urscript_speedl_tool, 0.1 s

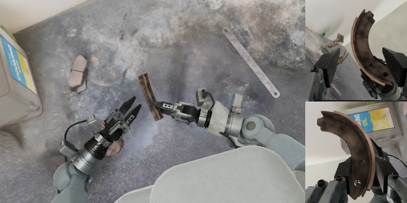R 6 1211 202, -97 4 25, 1 99 -12, 31. L -47 1211 209, 65 -25 71, 26 -81 -52, 60. Camera 1456, 0 98 17, 100 0 0

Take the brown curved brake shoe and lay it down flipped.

speedl(in_tool([-0.002, 0.005, 0.000, 0.00, 0.00, 0.00]), a=5) # right
rq_move(255) # right
speedl(in_tool([-0.010, 0.009, 0.087, 0.01, 0.02, -0.03]), a=5) # left
rq_move(105) # left
